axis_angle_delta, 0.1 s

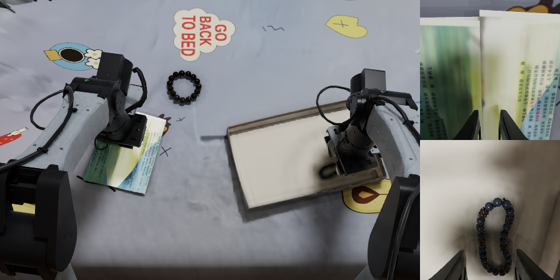R 326 -276 65, 2 0 -100, -97 -26 -2, 38. L 382 176 66, 16 -3 -99, -20 -98 -1, 17. Camera -1 2 873, 43 -1 -91, 0 -100 0

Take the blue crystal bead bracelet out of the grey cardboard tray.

right position: -0.3 -0.1 -1.9; rotation: -0.02 1.00 0.01 2.1; gripper: 3.9
left position: -0.1 0.0 -1.0; rotation: 0.13 0.94 0.31 1.4; gripper: 1.7
